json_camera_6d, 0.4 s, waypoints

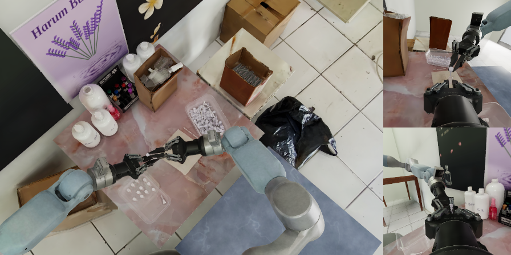R -140 92 1087, -98 17 12, -11 -92 37, 9. L -125 109 1146, 76 -23 60, 53 75 -39, 12. Camera 1233, 0 -29 -96
{"right": {"position": [-0.140, 0.092, 1.087], "rotation": [-0.170, -0.350, -0.921, -0.113, -0.922, 0.371], "gripper": 0.009}, "left": {"position": [-0.125, 0.109, 1.146], "rotation": [0.365, -0.620, -0.694, 0.532, 0.751, -0.391], "gripper": 0.012}}

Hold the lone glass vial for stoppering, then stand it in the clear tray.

{"right": {"position": [-0.139, 0.095, 1.091], "rotation": [-0.181, -0.352, -0.918, -0.105, -0.922, 0.374], "gripper": 0.000}, "left": {"position": [-0.125, 0.109, 1.146], "rotation": [0.365, -0.620, -0.694, 0.533, 0.751, -0.391], "gripper": 0.000}}
